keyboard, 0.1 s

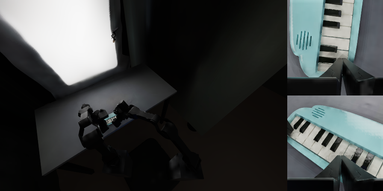R -221 827 424, -66 73 17, 44 19 88, 0. L -309 828 377, 29 94 20, 59 -2 -81, 0. Camera 863, -1 78 62, 100 1 0

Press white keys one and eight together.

R> f1
